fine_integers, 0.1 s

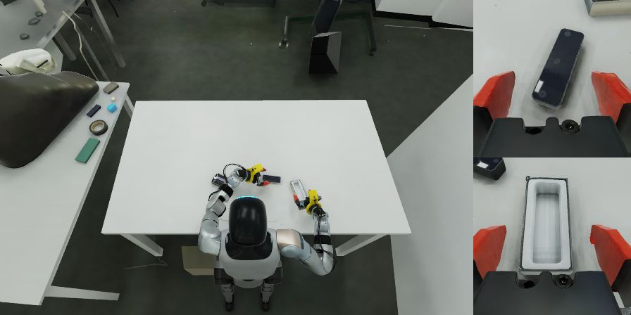R 263 -264 35, 83 25 -50, 28 -96 -1, 75. L 355 -101 31, 20 -84 -50, -97 -23 1, 68. Camera -195 36 1154, 51 1 -86, 0 -100 -1
26321,-26363,3515,-25752,-3668,-14832,7470,35528,-10103,3071,18014,-14130,10292,6753

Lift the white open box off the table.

26603,-26074,2928,-25701,-3807,-14835,5912,35493,-10266,2405,17888,-14306,10167,5114
